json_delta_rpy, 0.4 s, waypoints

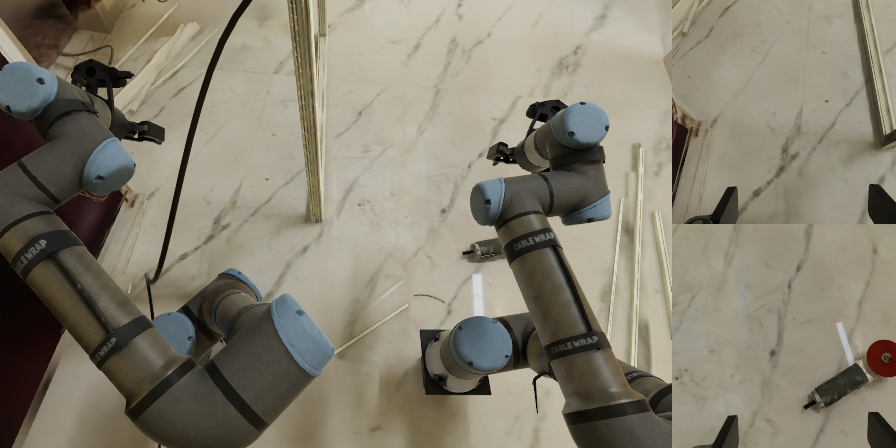R 390 -440 506, 40 -8 -91, -30 -95 -5, 87. L 372 393 614, 47 0 -88, -1 -100 0, 88. Camera -179 -26 1272, 47 0 -88, 1 -100 0

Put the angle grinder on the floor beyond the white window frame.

{"right": {"position": {"x": 11.9, "y": -93.5, "z": -160.6}, "rotation": {"roll": 2.6, "pitch": 6.8, "yaw": -29.3}}}
